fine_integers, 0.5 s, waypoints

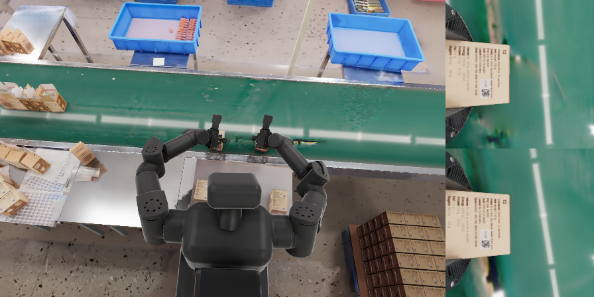R 621 -186 41, 49 -9 -87, -18 -98 0, 78. L 607 84 44, 50 -6 -86, -11 -99 0, 78. Camera -185 15 1343, 49 2 -87, 7 -100 1
62081,-18601,4119,29776,-2736,7892,7821,60661,8424,4414,29989,-1579,8137,7760

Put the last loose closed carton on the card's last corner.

62000,-18512,4161,29866,-2600,7807,5457,60661,8424,4614,29991,-1494,8078,5328
